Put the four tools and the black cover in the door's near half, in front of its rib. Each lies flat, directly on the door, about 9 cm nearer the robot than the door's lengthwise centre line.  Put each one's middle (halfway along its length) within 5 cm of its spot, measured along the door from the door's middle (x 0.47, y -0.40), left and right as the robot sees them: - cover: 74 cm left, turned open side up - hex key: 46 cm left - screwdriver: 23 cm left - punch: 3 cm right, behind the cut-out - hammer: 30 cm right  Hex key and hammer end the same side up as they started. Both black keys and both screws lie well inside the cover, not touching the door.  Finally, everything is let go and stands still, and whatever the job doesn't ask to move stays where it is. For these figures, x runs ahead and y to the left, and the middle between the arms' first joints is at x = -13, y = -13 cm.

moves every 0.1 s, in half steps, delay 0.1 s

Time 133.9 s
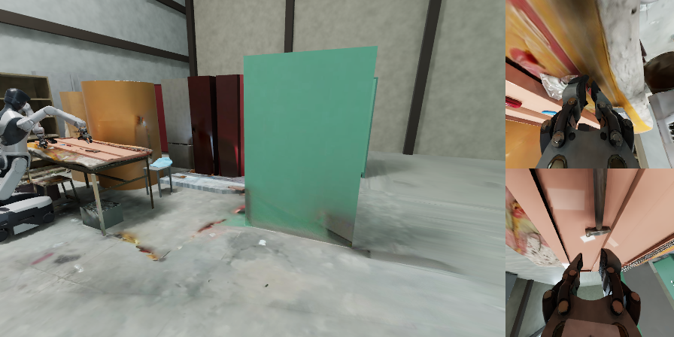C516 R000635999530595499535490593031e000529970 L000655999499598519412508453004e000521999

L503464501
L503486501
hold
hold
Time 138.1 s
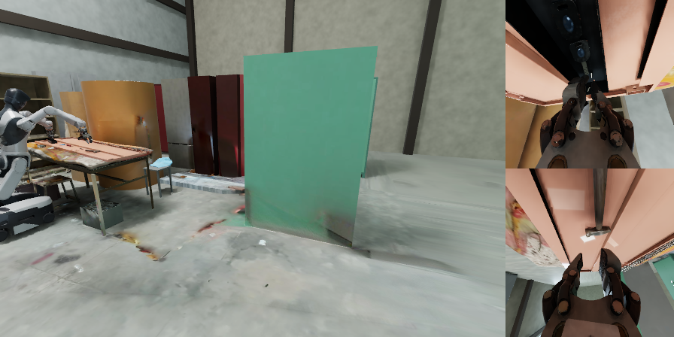C516 R000635999530595499535490593031e000529970 L000642999478594527420498441004e000548999

L498518505
L499516503
L501516502
L500514500
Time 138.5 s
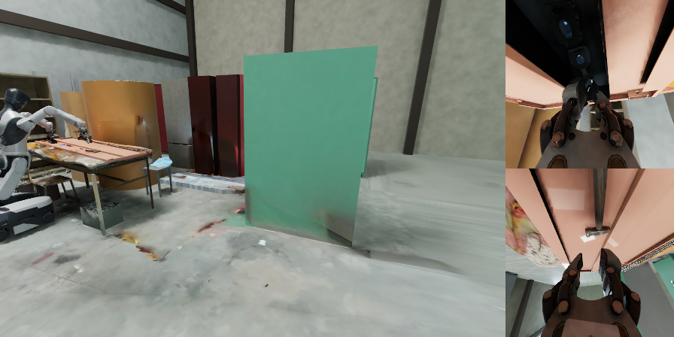C516 R000635999530595499535490593031e000529970 L000646999478594527420498441004e000551999

L501512502
L501512502
L500514500
L501512502
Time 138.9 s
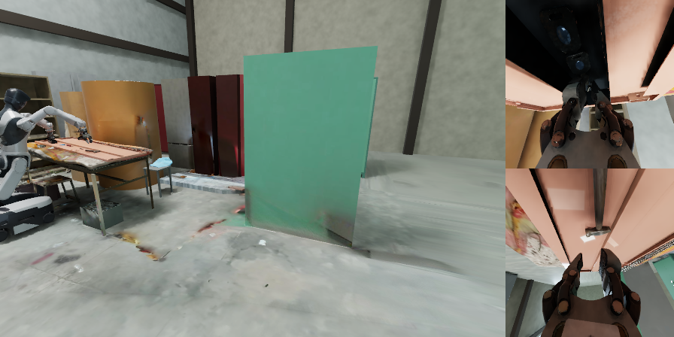C516 R000635999530595499535490593031e000529970 L000648999478594527420498441004e000553999

L501508502
L501504502
hold
hold
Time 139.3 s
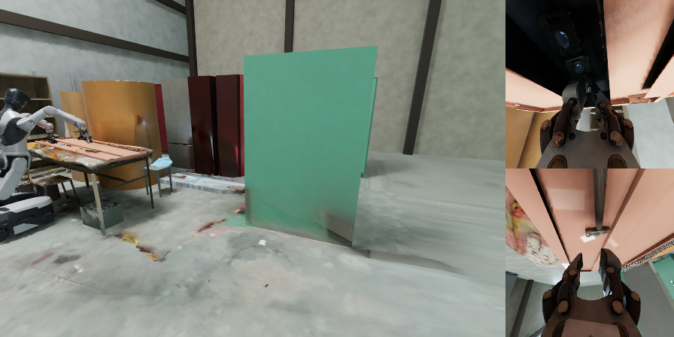C516 R000635999530595499535490593031e000529970 L000649999478594527420498441004e000554999

hold
L501500502500500500514
L501500502500498500507
hold
hold
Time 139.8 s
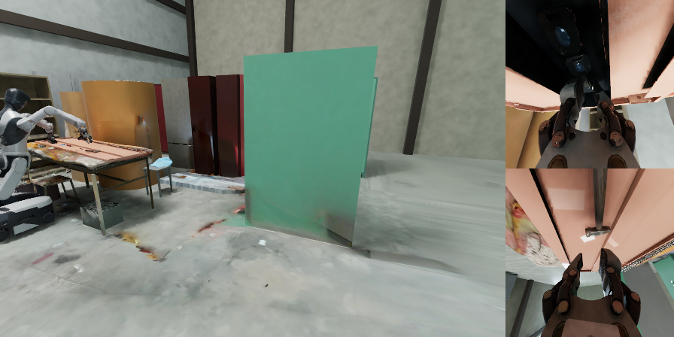C516 R000635999530595499535490593031e000529970 L000649999478594527420499440011e000555999

hold
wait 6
L500472500
L500442500
L495422498
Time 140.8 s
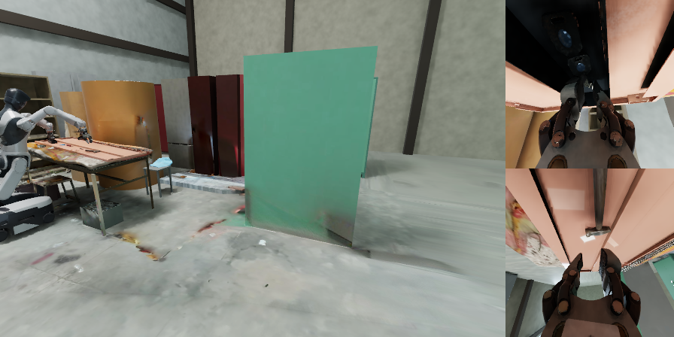C516 R000635999530595499535490593031e000529970 L000647999478594527420498440010e000552999

L492422493
L486430478
L482434469
L479438464
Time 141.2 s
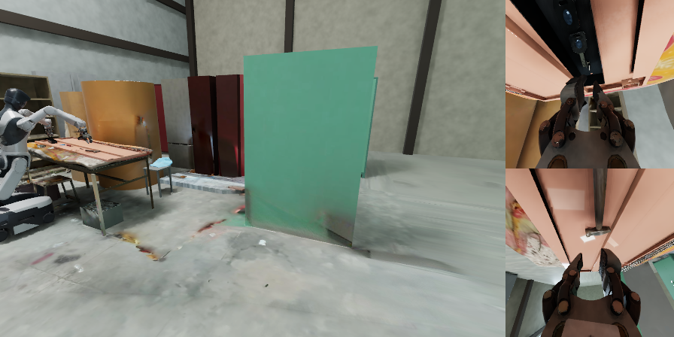C516 R000635999530595499535490593031e000529970 L000632999478594527420499440010e000539999

L478438462
L485462476
L492486493e503482489
L495500498
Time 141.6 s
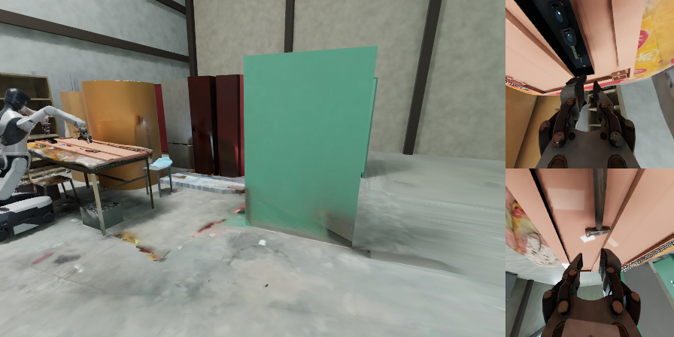C516 R000635999530595499535490593031e000529970 L000623999478594527420499440010e000528999

hold
hold
hold
R500498500500500500540 L499500498500502500540
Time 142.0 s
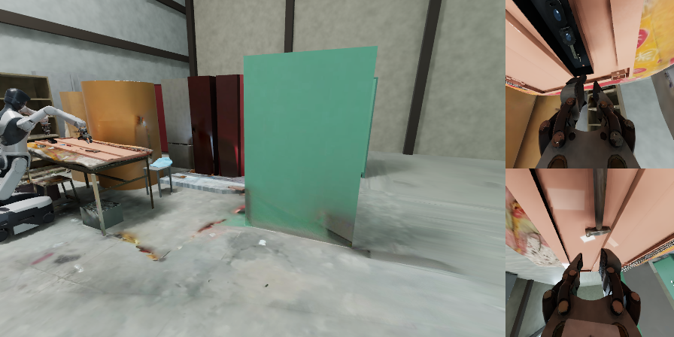C516 R000635999530595499535490593031e000529970 L000623999478594527420499440010e000528999

R500500500500500500540 L499500498500502500540
R500500500500500500536 L498498501500500500540
R500500500500500500518 L498498501500500500538
R500500500500500500507 L498498501501500502526
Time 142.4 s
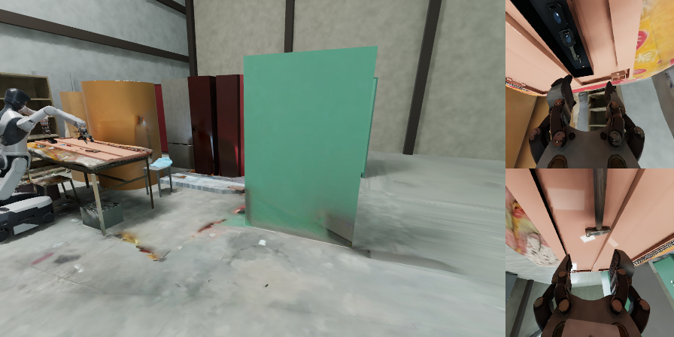C516 R000635999530595499535490593075e000529970 L000623999478594527420499440061e000528999

L496498502501500502511
hold
hold
hold
